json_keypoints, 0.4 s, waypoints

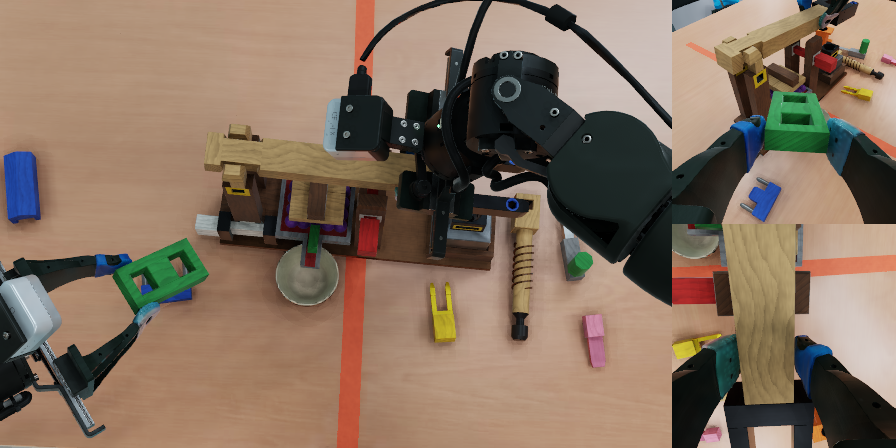R 321 -52 152, 11 28 -95, 99 -8 9, 28. L 204 167 192, 56 -78 -26, -82 -57 -6, 36. Camera 44 4 914, 29 1 -96, 3 -100 0
{"right": {"points": [307.9, -85.5, 266.9, 296.8, -50.2, 150.2, 344.8, -54.2, 154.4]}, "left": {"points": [136.3, 261.4, 223.0, 181.2, 151.4, 190.2, 226.9, 183.1, 193.7]}}

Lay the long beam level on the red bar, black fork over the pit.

{"right": {"points": [313.7, -80.1, 271.8, 310.5, -48.8, 155.6, 330.4, -50.8, 156.2]}, "left": {"points": [136.1, 261.2, 223.1, 195.6, 161.5, 191.2, 212.0, 172.9, 192.5]}}
